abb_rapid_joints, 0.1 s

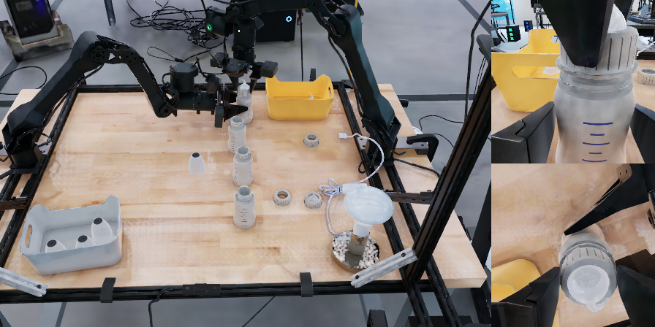R joints -29 121 104 -73 -1 -97, 205 -108 113, -1 0 -100, 35 94 -1, 38. L joints 28 144 73 63 25 4, 205 -106 59, 4 -99 -10, -100 -5 0, 46. Camera -873 -73 813, 74 -3 -68, -3 -100 1
T_ROB_R: MoveAbsJ [-28.9,120.5,103.9,-73.0,-0.6,-97.4], vmax, fine, tool0;
T_ROB_R: g_MoveTo 38.2;
T_ROB_L: MoveAbsJ [27.8,143.8,73.4,63.1,24.6,4.1], vmax, fine, tool0;
T_ROB_L: g_MoveTo 46.2;

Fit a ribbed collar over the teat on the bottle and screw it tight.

T_ROB_R: MoveAbsJ [-29.3,120.3,103.1,-72.2,-1.2,-70.3], vmax, fine, tool0;
T_ROB_R: g_MoveTo 0.0;
T_ROB_L: g_MoveTo 0.4;
